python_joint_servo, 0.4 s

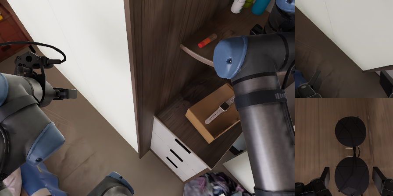R joints -81 -82 -83 -90 67 53, 505 -386 483, 29 -34 -89, -75 -66 0, 68. L joints -45 -54 -111 -84 70 40, 379 284 414, 48 -1 -88, 0 -100 1, 88. Camera 61 7 996, 47 -1 -88, 1 -100 2
right.servo_j([-1.417, -1.423, -1.450, -1.571, 1.177, 0.932])
right.gripper.move(0.068)
left.servo_j([-0.790, -0.943, -1.946, -1.458, 1.219, 0.698])
left.gripper.move(0.088)

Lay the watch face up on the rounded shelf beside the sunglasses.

right.servo_j([-1.413, -1.422, -1.426, -1.592, 1.176, 0.935])
